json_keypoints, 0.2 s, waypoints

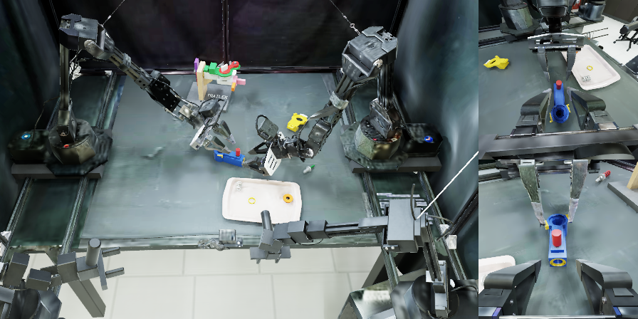R -44 -73 40, 32 80 -50, 92 -39 -3, 46. L -17 -5 75, -33 -80 -50, -92 38 0, 33. Camera -883 -16 1017, 65 -2 -76, -2 -100 0
{"right": {"points": [-82.6, -169.0, 100.2, -74.4, -59.9, 41.0, -13.9, -85.4, 38.8]}, "left": {"points": [22.3, 91.5, 134.5, -42.0, 5.3, 74.9, 7.1, -14.9, 74.9]}}

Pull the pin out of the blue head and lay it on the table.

{"right": {"points": [-83.3, -164.1, 90.6, -74.9, -55.4, 30.5, -13.6, -80.4, 30.4]}, "left": {"points": [22.7, 91.4, 135.1, -41.8, 5.5, 75.3, 7.6, -14.8, 75.1]}}
